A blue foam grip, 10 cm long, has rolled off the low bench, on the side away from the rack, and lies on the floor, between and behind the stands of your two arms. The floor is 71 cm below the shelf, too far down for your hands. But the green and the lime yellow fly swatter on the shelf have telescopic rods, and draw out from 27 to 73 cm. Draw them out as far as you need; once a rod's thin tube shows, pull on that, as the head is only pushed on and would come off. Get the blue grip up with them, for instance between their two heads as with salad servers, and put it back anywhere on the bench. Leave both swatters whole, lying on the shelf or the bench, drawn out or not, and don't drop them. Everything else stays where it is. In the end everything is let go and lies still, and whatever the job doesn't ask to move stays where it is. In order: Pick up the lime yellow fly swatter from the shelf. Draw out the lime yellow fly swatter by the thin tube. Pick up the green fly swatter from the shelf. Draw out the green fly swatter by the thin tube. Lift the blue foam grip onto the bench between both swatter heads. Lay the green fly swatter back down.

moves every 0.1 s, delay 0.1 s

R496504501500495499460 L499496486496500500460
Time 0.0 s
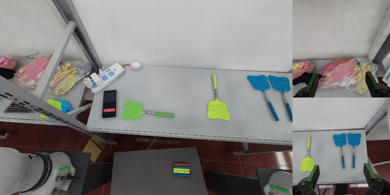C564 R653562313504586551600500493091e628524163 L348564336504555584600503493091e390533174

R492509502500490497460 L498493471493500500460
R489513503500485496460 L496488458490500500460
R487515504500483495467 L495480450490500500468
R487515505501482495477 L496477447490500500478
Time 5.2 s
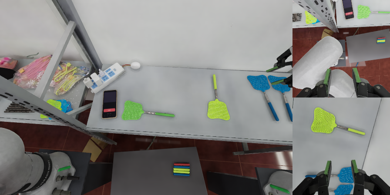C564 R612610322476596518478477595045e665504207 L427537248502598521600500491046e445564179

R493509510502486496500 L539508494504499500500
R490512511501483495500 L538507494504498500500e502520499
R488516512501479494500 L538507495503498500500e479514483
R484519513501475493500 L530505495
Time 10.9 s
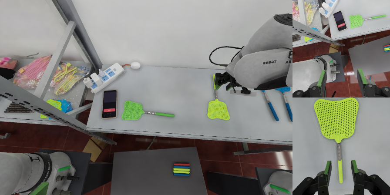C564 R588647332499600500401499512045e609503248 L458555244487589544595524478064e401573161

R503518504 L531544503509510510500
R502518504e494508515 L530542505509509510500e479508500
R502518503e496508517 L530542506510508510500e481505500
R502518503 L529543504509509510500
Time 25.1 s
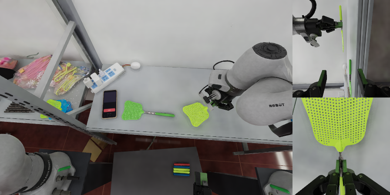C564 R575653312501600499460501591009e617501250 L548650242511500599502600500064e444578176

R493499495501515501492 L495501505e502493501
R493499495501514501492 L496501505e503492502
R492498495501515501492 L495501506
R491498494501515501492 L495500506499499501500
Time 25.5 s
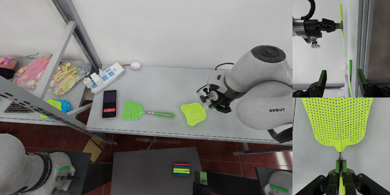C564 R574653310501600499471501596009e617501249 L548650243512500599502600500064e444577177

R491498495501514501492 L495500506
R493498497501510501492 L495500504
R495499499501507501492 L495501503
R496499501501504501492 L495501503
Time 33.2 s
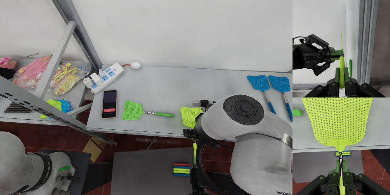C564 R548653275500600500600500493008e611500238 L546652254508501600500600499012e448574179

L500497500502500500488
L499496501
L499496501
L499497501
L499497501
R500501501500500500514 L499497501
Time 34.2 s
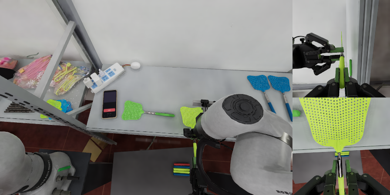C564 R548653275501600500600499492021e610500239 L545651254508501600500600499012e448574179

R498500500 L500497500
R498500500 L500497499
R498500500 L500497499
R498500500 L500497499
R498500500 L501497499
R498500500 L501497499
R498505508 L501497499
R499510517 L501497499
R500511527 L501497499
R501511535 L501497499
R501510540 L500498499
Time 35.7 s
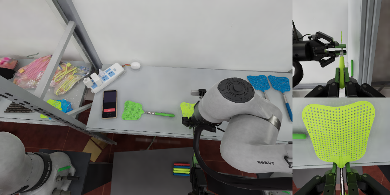C564 R549655290500600501600500493021e608502244 L545651255508499600500600501012e447575179

R504506541 L500499496
R503506531 L500499496
R502506521 L500499497
R501505502 L499499498
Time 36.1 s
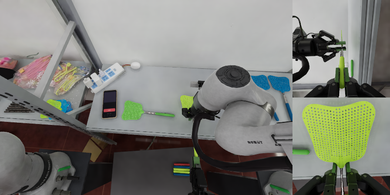C564 R549655298501600501600499493021e607503247 L546651254508499600500600501012e447576179

R499505487
R499504477
R498504469
R499502473499501501480 L499500504
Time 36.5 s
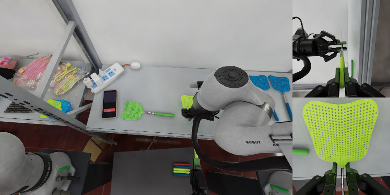C564 R549656295502600500600498494021e606504247 L546650252509499600500600501012e447576178

R500500481500502501480 L498502506
R501498490500502502483 L498503506
R501497495501502502493 L498503505
R501497495 L499503505
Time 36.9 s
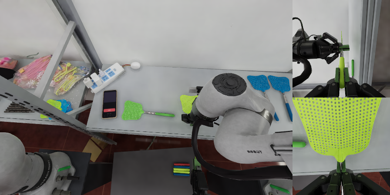C564 R549657291502600499600498494004e605503246 L546650252509498600500600502012e446575178

R501497495 L499503505
R501497495 L499503505
R501497495 L499503505
R501497495 L499503505
R501497495 L499503505
R501498495 L499503505
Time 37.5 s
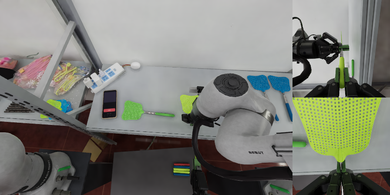C564 R549657291501600500600499493004e606503246 L546650252509498600500600502012e446575178

R501499507 L498503503
R502499521 L498504500
R503500536 L498504497
R503500548 L498504493
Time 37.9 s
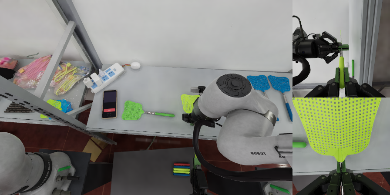C564 R549656292500600501600500492004e606503246 L546650254508498600500600502012e447575179

R503501553 L498504488
R503503560 L498504483
R503504563 L498505480
R502505559 L498506479
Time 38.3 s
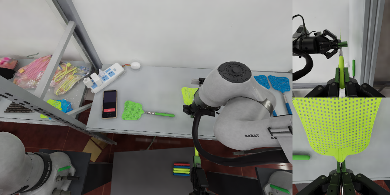C564 R551655304500600502600501492004e606504249 L546649254507498600500600502012e447575179

R501506561 L497506478
R501507562 L497506477
R501507559 L497506477
R501507561 L497506477
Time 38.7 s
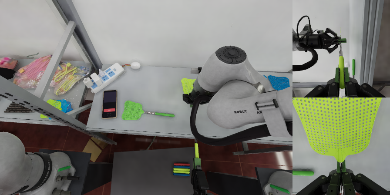C564 R552655317500600502600500492004e605507254 L546649252507498600500600502012e447576179

R501507560 L497506478
R501508558 L497506479
R501508546e493518529 L498506481
R500508541e494518527 L498506481
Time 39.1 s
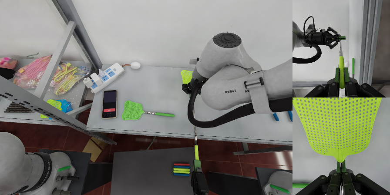C564 R552654328500600501600500491004e603509259 L545649251507498600500600502012e447576179

R500508537 L498505481
R500507535 L498505481
R500507533 L498505481
R500507527 L499505482
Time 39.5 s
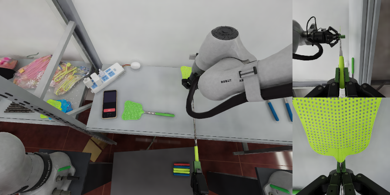C564 R553655334500600501600500492004e603511262 L545650250507498600500600502012e447576179

R500507522 L499505483
R500507519 L499504484
R500507517 L499504484
R500507513498499499540 L500504484
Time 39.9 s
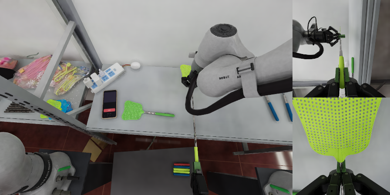C564 R553655336500600501600500492004e603512263 L545650250507498600500600502012e447576178

R500507510498499499540 L500504484
R500507508498499499539 L500504485
R501508503498499499530 L498502488
R501509499498499499521 L498501491
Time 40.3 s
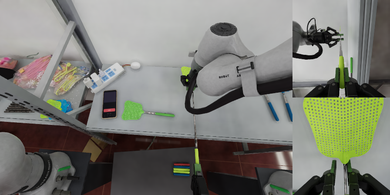C564 R552654336500600502600500492034e603512263 L546650248508499600500600501012e446576178

R502509497498499499511 L497501492e500497500
R503509498 L497501492e500497500
R503509500 L498501493
R503508501 L499500493
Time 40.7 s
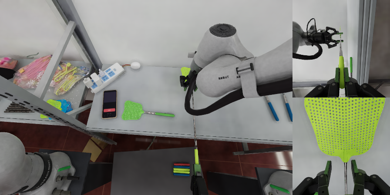C564 R552655335500600501600500492045e603512263 L545651247508499600500600501012e446576178

R503507502 L499499493
R503507502 L499498493
R503507502 L499499493
R503507502 L499499493
R503507502 L499499493
R503507502 L499499494
R503507503 L500498494
R502505503 L500498494
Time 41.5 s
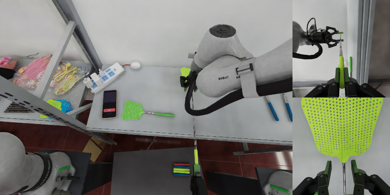C564 R552656335500600500600500492045e603512264 L545651247507499600499600501012e446576178

R501503503 L500498495
R499501504 L500498496
R498500504 L500499496
R498500504 L500499496
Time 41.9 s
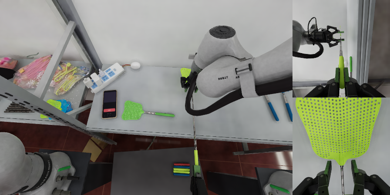C564 R553657335500600500600500491045e603513264 L545651246508499600499600501012e446576178

R498500504 L500499498
R498500504
R499500504
R499500503
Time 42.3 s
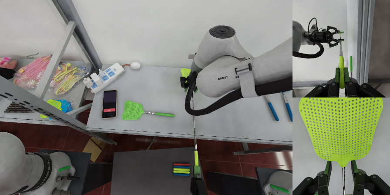C564 R552656335500600500600500491045e602513264 L545651246508500600499600501012e446575178

hold
hold
hold
hold
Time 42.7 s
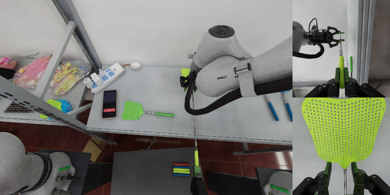C564 R552656336500600500600500492045e602513265 L545651246508499600499600501012e446575178

hold
hold
hold
hold
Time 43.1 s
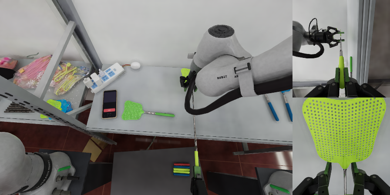C564 R552656336500600500600500492045e602513265 L545651246508499600500600501012e446575178

hold
R500486500 L500510500
R500471500 L500520500
R493459496500494500500 L500528500
R487450490500488500500 L502532500
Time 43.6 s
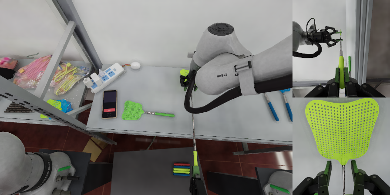C564 R552653336501600499600499494045e603512263 L544654246507501600499600499012e447576179

R488458488500489500500 L504525501
R482471484500485501500 L505522501
R478485481501480500500 L505518500
R473493478500476500500 L505514499502500499534
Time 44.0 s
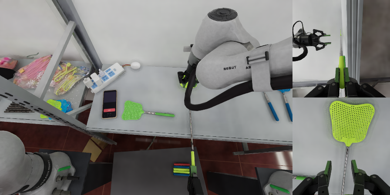C564 R546643334501600499600499509045e605509259 L544660246508501600499600499012e449579180

R469496477500473500500 L504510499502500499534e505513506
R466496478500473500500 L504508499501500500532e506510506
R465497480501472500500 L504507500501500500523
R465498481501472500500 L504505500501500500513
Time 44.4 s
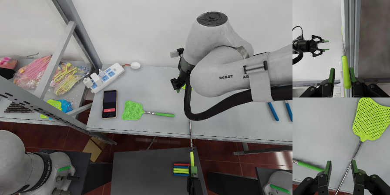C564 R536642327501600500593500536045e604509258 L544661246507500600499600500041e450580181

R464499481500472500500 L504504500501500500505
R464500482500472500500 L503504490
R464500482500472500500 L502505481
R464500483500472500500 L501505469
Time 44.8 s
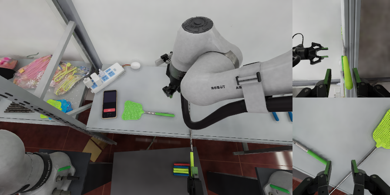C564 R526641321500600500579500561045e601510258 L544661244506500600500600500046e450581181

R464500482500472500500 L501505460
R463500482500472500500 L501505461
R463501482500472500500 L500506465
R462501482501472500500 L500508478
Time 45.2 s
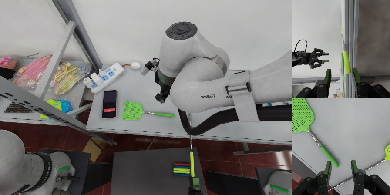C564 R516640316500600500558500581045e598512259 L544660234507501600501600499046e449581181

R464501483501474499500 L501510489e501513502
R472501487500481499500 L501511496e503512504
R476501489500484500500 L502510500
R479501491500485500500 L503509501
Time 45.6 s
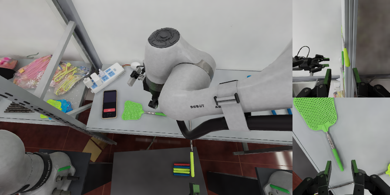C564 R507640312500600500538500592045e595514260 L543660231507501600501600499046e449582181

R482502492500486500500 L503507501
R483502492500488500500 L503507500
R486502493500491500500 L503507499
R487501493501492500500 L503507498
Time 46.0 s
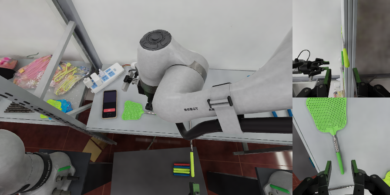C564 R503640310500600500526500596045e593515260 L543661231506501600500600499046e450582181

R488501494501493500500 L503507499
R488501493501493500500 L503507499
R488501492500492500500 L503507499
R490501493500494500500 L503507499
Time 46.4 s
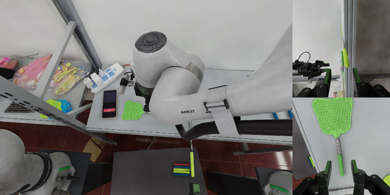C564 R500640309500600500519500598045e592516261 L543661231506501600501600499046e450582181

R492501495500496500500 L503507499e503507503
R494501497 L503507499e503507503
R496501497 L502508500
R496501497 L502507500
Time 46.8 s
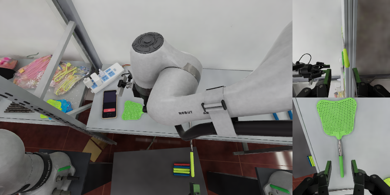C564 R499640308500600500517500599045e592517261 L543661231507500600500600500046e450582182

R497501497 L501506500
R497502497 L501506499
R497502497 L501506499
R497502497 L501506499
R497501497 L501506499
R497501497 L501506499
R497501497 L501505499
